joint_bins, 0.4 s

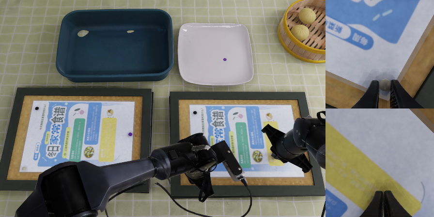R joints -3 87 -42 -1 44 46, 253 -309 42, 9 0 -100, -73 -68 -6, 0. L joints -66 119 -90 2 60 -2, 192 -88 44, 4 -7 -100, -89 -45 0, 9. Camera 3 -7 866, 41 1 -91, 2 -100 0

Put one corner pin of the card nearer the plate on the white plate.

128 128 128 128 128 128 0 133 134 112 128 125 127 0
